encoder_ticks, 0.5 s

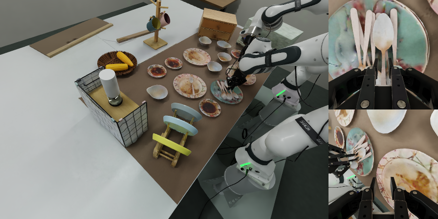R joints 7 -6 7 -138 49 118 -32, 401 -125 121, -20 61 -76, 23 -73 -65, 30. L joints -19 -11 -24 -148 -6 137 9, 328 109 48, 0 0 -100, -70 -71 0, 22. Camera 263 988 723, 31 -50 -81, -74 -66 11
2127,1979,2123,478,2603,3395,1681,30,1833,1926,1773,365,1978,3609,2145,22

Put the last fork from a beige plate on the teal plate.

2127,1979,2123,478,2603,3395,1681,30,1835,1872,1785,403,1962,3517,2170,21
